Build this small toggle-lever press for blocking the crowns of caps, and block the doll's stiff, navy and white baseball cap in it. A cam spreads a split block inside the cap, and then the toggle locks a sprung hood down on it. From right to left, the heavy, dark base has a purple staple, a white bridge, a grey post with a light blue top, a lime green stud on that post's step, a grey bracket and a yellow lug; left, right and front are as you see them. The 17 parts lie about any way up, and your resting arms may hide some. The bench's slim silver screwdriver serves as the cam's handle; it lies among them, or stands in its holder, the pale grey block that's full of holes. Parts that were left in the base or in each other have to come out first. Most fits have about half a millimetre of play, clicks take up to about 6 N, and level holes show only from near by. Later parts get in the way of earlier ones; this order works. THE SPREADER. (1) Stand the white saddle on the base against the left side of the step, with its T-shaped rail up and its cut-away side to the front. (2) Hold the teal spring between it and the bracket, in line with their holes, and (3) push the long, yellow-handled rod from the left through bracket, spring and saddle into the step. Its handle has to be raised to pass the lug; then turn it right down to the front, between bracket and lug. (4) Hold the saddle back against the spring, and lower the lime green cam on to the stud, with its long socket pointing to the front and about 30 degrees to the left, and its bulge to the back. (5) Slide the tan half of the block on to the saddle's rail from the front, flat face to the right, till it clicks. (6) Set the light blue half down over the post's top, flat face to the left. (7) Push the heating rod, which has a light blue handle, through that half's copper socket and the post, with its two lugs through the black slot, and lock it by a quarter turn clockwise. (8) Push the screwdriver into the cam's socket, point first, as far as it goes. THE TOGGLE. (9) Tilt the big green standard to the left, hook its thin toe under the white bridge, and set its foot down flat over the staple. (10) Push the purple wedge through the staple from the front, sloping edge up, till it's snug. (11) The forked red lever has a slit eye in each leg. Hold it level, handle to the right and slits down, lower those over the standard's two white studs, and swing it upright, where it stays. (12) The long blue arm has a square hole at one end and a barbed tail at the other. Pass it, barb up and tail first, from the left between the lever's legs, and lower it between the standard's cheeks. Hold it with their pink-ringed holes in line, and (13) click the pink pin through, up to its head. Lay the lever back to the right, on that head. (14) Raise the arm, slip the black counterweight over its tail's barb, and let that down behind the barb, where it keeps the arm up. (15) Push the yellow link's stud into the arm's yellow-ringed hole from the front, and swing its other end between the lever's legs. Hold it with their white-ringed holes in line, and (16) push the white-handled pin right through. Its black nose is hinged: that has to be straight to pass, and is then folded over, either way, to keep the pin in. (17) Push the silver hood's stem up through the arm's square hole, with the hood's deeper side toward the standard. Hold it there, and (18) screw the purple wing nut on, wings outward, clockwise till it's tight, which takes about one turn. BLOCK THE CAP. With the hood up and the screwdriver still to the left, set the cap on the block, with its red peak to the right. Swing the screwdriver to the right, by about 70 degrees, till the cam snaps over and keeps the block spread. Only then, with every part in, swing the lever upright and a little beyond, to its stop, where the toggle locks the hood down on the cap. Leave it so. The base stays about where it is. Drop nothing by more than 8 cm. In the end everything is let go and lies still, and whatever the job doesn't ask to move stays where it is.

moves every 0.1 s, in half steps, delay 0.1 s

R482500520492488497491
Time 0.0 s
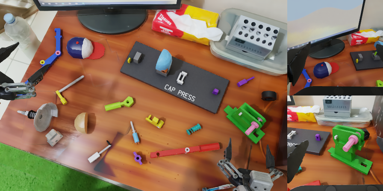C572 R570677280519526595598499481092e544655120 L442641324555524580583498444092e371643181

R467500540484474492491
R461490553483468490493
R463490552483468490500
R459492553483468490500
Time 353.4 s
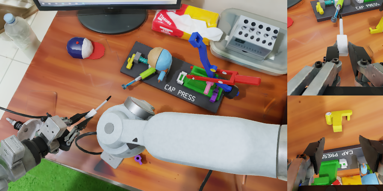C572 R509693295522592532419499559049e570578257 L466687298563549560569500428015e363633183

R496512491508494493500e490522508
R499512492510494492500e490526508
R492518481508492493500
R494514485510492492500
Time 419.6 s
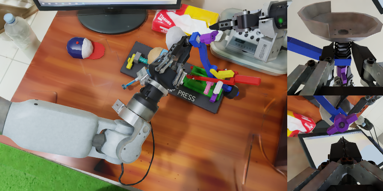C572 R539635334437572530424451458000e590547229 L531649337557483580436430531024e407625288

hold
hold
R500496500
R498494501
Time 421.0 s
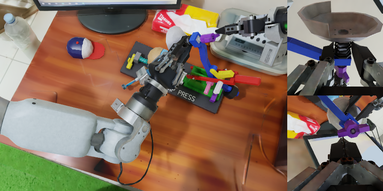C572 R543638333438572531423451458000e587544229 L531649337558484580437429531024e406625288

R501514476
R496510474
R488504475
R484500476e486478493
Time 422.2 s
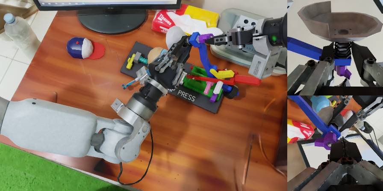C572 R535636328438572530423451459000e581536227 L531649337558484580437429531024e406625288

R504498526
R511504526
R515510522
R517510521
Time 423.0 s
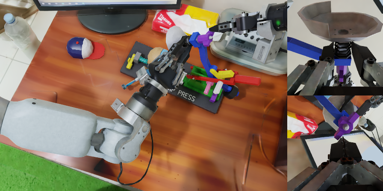C572 R539638335438572530423452458000e580540233 L531649337558484580437429531024e406625288

R515522485
R509522481
R503518475
R500512474
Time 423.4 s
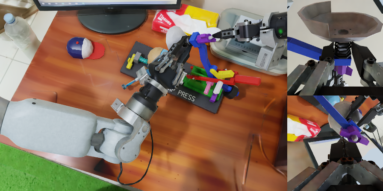C572 R541641332438572530423452459000e581541232 L531649337558484580437429531024e406625288

R499506487
R501502502
R501502508
R503500512
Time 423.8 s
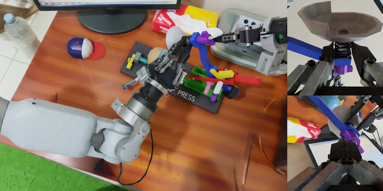C572 R542642331438572530423452459000e582540231 L531649337558484580437429531024e406625288

R513486501
R524472490
R534464488
R536464487
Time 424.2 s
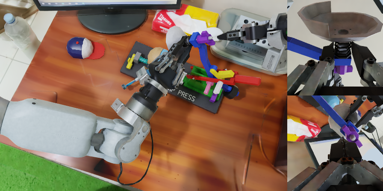C572 R545637330438572530423451458000e582539230 L531649337558484580437429531024e406625288

R523478493
R510492498e492492501
Re490496506
hold
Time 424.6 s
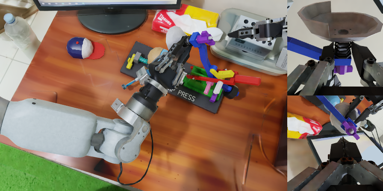C572 R548634329438573530423452459000e582538228 L531649337558484580437429531024e406625288

hold
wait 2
L500500500500500500520
L500500500500500500520
L500500500500500500518
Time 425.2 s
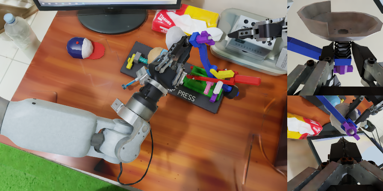C572 R548634329438573530423452459000e582538228 L531649337558484580437429531037e406625288

L500500500500500500507
L494502490
L486504482
L476496469
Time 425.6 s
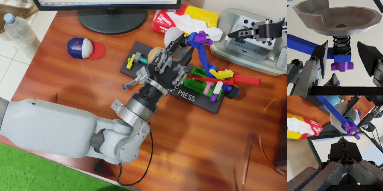C572 R548634329438573530423452459000e582537228 L530648336558483580437429531043e406624288

L473488461
L476484462
L486494477
L489496483
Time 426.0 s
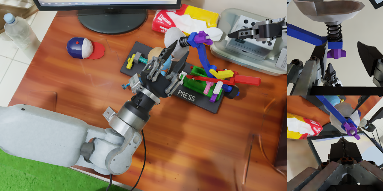C572 R548634329438573530423452459000e582537228 L526645330558483580437429531043e401623286

L488494481
L485494480
L489496483
L490498487
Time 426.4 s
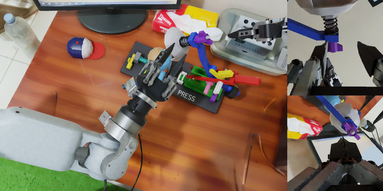C572 R548634329438573530423452459000e582537228 L524644327558483580437429531043e399623286

L490498487
L490498487
L490498487
L494500492
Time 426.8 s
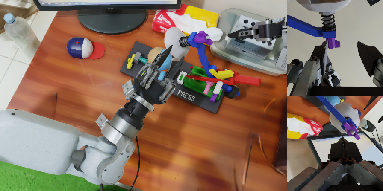C572 R548634329438573530423452459000e582537228 L522642325558483580437429531043e398622285

L496502495
L497504497
L497504499
L497504499
L497504499
L497504499
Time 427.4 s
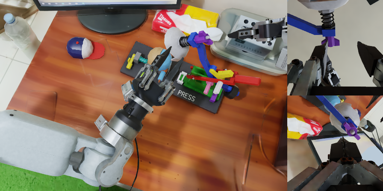C572 R548634329438573530423452459000e582537228 L522642324558483580437429531043e397622285

hold
hold
hold
hold
L477516512490504506540
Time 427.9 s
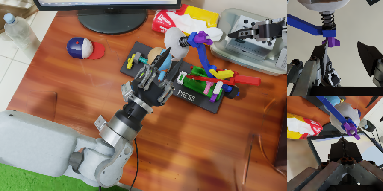C572 R548634329438573530423452459000e582537228 L522643324558484580437429531043e395621284

L456532525479510513540
L462518522485506511540
L466514516483508511521
L458528519476514514509
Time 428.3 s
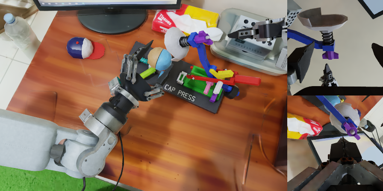C572 R548634329438573530423452459000e582537228 L515648328562498578444429542086e386614282

L460516523485508511500
L465516519487506510500
L458530519479510513500
L453522528483508511500
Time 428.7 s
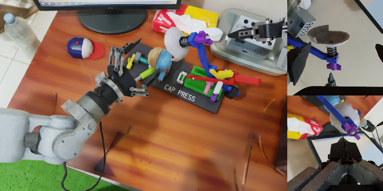C572 R548634329438573530423452459000e582537228 L505655332568517572456431558091e374604274

L455522527485508511500
L449530529481508512500
L445530534481506512500
L446526533483508511500
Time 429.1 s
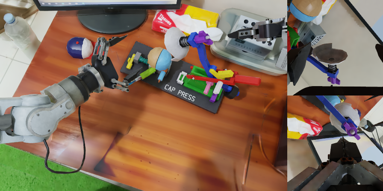C572 R548634329438573530423452459000e582537228 L497661336570530565464436568091e366598267

L445530534483508511500
L441530540484506513500
L442532537484508513500
L441530540483508511500
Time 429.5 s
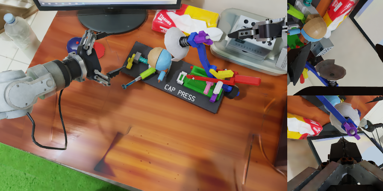C572 R548634329438573530423452459000e582537228 L486669341571547553477444580091e362594262

L439530542481506512500
L439528542482506514500
L439528540484508513500e501506502
L442528539483508511500e506510508
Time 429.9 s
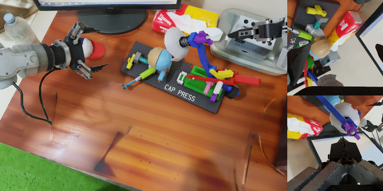C572 R548634329438573530423452459000e582537228 L474677347569560541487454588091e361593261

L442532539481508512500
L443532541482508514500
L447526539484506513500
L448526536482508514500
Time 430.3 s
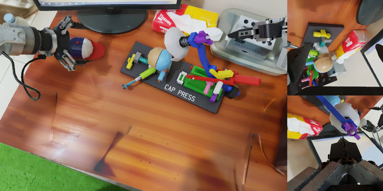C572 R548634329438573530423452459000e582537228 L463684352564571528496467594091e364594265

L443532536479510513500
L451524538483506511500
L450526536484506513500
L456524531482508514500
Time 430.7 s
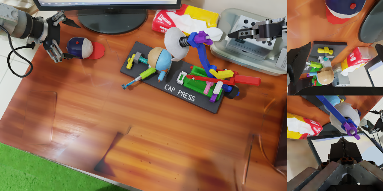C572 R548634329438573530423452459000e582537228 L454690356560579514505479598091e370594272

L459520532484508513500
L475508523492502506500
L480506519495502504500e519512516
L479512511492504506500
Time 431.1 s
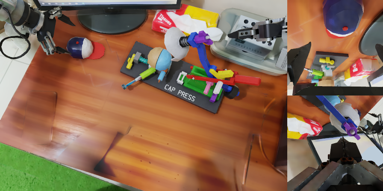C572 R548634329438573530423452459000e582537228 L447694360554584503511490599091e378596279

L485510515492504506500
L486506514495502504500
L486506512495502504500
L486508508494502502500
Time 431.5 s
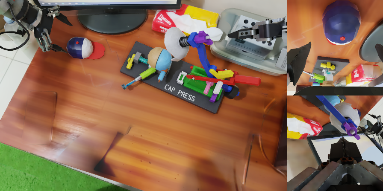C572 R548634329438573530423452459000e582537228 L444696362551586497513495599091e383598283

L490508508494502502500
L488508507495502504500
L492504507
L498502505
